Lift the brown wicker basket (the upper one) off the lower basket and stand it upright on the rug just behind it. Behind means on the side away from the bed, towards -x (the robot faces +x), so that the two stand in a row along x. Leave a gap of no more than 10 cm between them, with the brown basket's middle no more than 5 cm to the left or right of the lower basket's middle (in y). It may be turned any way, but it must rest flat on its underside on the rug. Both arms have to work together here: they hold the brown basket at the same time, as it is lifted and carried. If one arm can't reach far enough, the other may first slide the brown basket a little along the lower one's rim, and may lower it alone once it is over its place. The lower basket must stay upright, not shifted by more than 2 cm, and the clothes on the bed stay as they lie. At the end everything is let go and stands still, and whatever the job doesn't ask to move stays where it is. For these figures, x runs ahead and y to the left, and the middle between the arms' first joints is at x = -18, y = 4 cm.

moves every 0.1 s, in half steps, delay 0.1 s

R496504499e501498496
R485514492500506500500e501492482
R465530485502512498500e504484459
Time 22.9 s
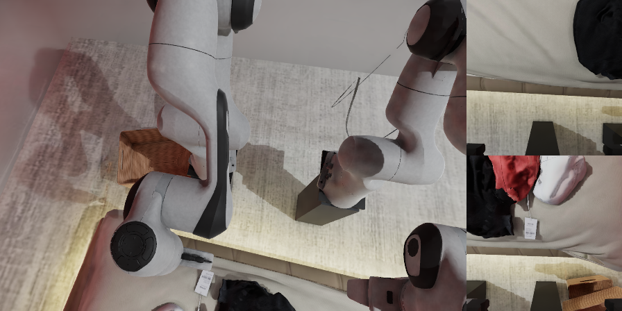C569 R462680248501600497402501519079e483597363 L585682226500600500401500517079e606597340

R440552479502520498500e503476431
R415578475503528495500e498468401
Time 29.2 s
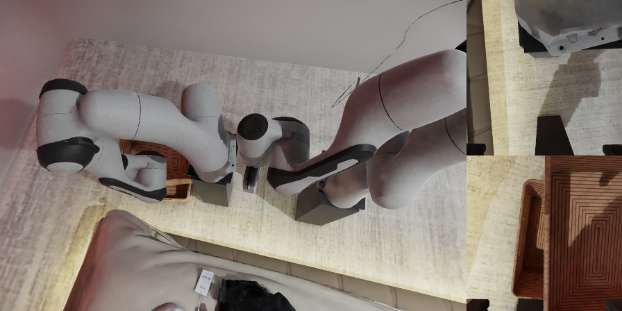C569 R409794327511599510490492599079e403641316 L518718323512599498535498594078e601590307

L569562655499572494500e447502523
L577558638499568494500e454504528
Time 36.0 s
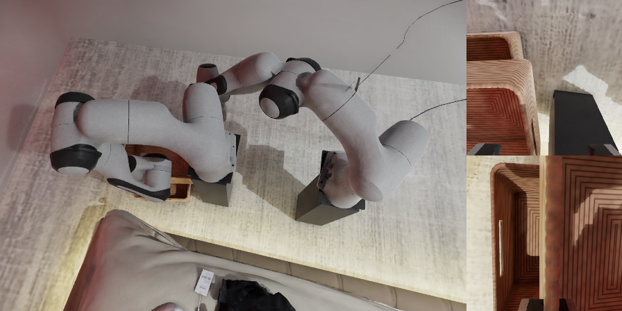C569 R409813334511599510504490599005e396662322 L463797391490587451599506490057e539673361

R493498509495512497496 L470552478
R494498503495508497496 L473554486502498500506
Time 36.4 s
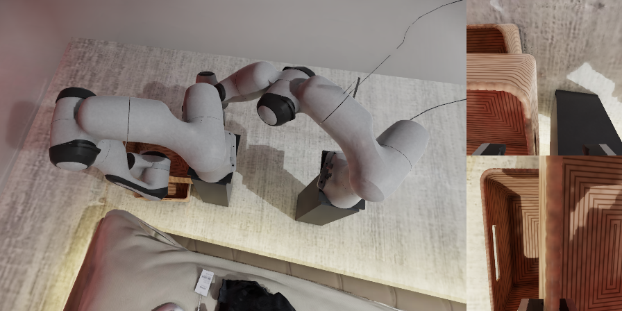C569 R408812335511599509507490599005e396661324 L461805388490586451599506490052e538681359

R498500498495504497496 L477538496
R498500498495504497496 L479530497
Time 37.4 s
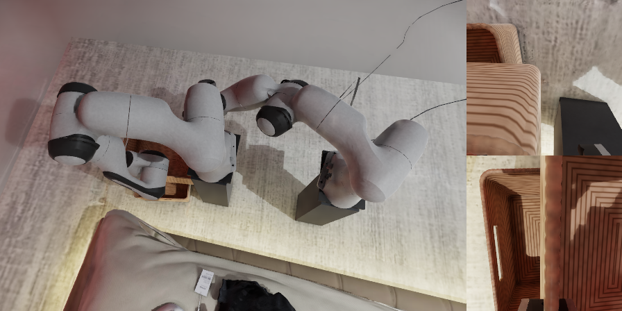C569 R408812335513599507509492599004e396660327 L460814387488587451599507489045e539692357

L486496498
L488496498
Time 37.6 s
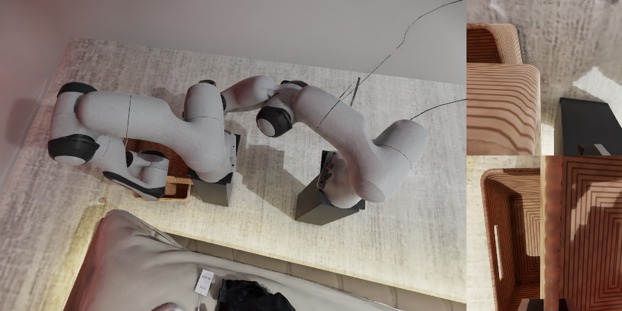C569 R408812335513599507509492599004e396660327 L460814387488587451599508489045e539692357

L488496498
L491498495
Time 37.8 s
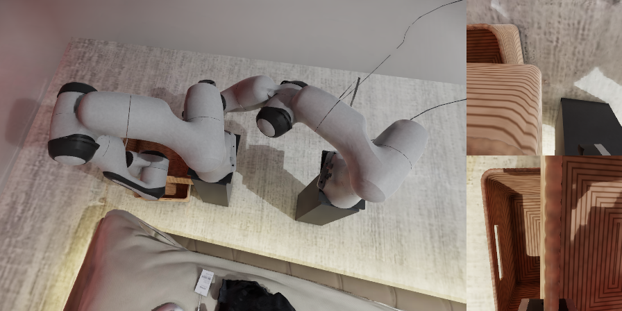C569 R408812335513599507509492599004e396660327 L459814387488587452599508489045e538693356

L495500497
hold
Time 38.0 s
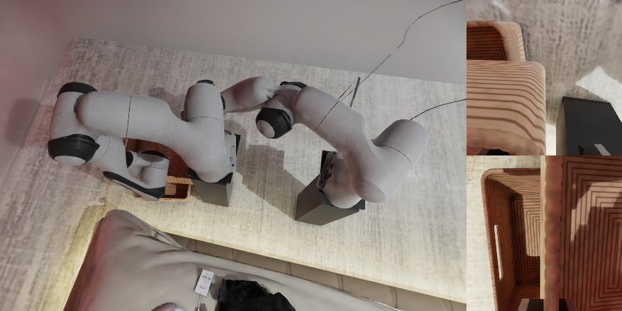C569 R408812335513599507509492599004e396660327 L458814386488587451599508490045e538693356

L505502503
L507502505
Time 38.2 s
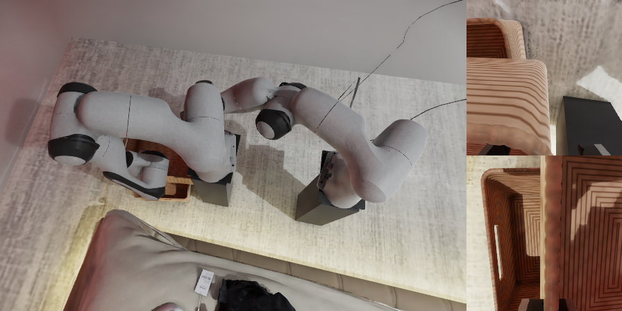C569 R408812335513599507509492599004e396660327 L458814386489587452599508491045e538694355

L505500505
hold
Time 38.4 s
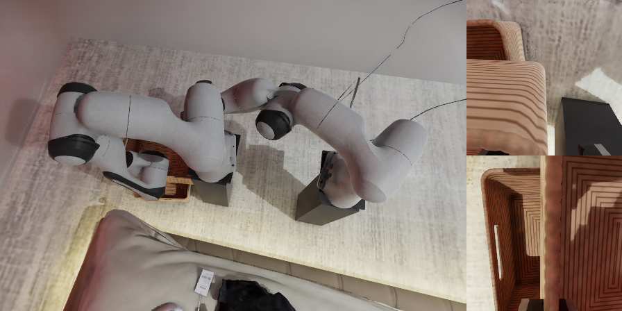C569 R408812335513599507509492599004e396660327 L458814386489587452599507491045e538694355

hold
hold
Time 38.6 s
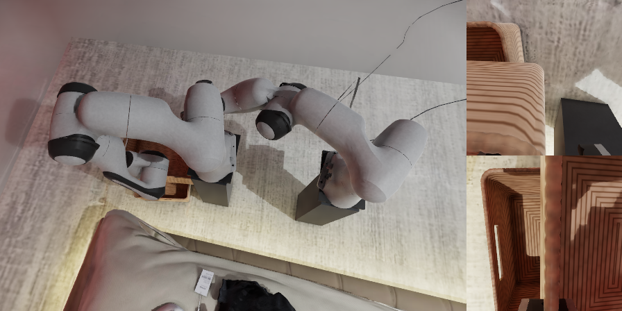C569 R408812335513599507509492599004e396660327 L458814387489587452599507491045e538694355

hold
L500498498500500500460
L500498498500500500460
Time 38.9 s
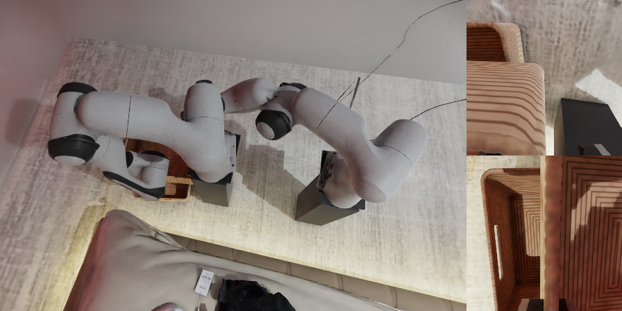C569 R408812335513599507509492599004e396660327 L458814387489587452599507491030e538694355

L500498498500500500470
L500498498500500500492
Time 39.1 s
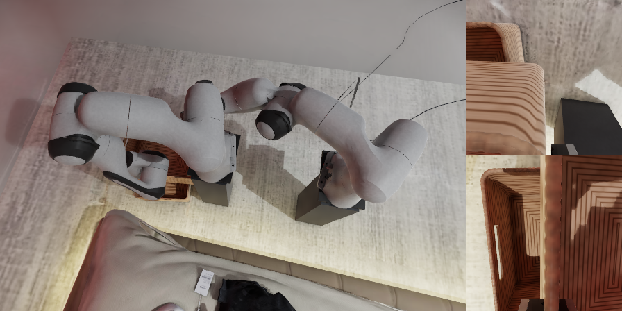C569 R408812335513599507509492599004e396660327 L458814387489587452599507491003e538694355

hold
hold
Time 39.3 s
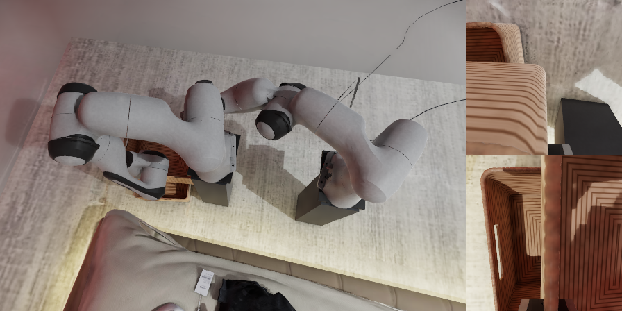C569 R408812335513599507509492599004e396660327 L458814387489587452599507491003e538694356

hold
R500490502 L502488500
R500480502 L502478500
R499460508502502502496 L505456503
R500440514 L507436507500502500497
R500418536502508500496 L515414520500506500497
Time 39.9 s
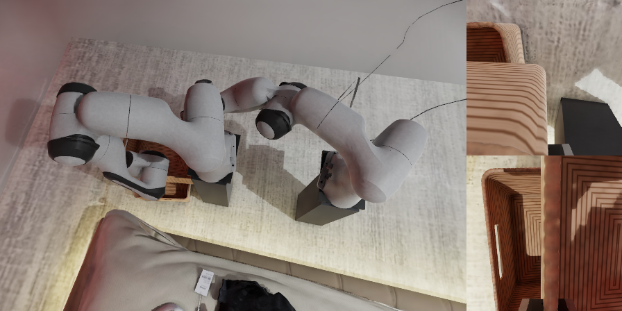C569 R408811335513599507509492599004e397658327 L458812387490587452599507491003e538691356

R501404557500512500496 L523398533500510500497
R504406576500516498496 L533402543498516500497
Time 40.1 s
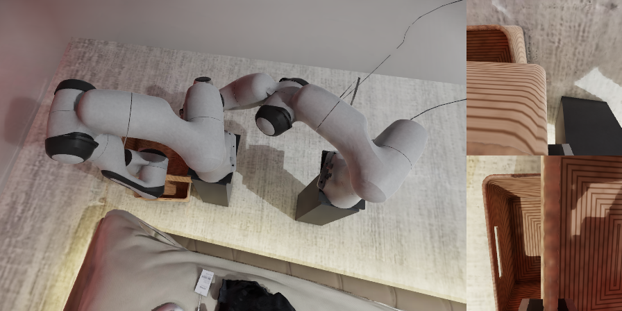C569 R407806338512599509510490599004e397654328 L458807389489588453599507490003e538686358

R508414588498520498496 L542412548498518500497
R510426588495520497496 L546426545496520501497
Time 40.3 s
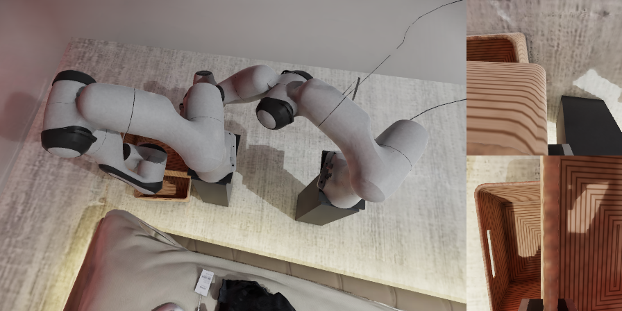C569 R407800344512599509514489598004e399648332 L459800393488588454599507486003e538680360

R510440589495520497496 L546440545496520501497
R508448590495520497496 L544450546496520501497
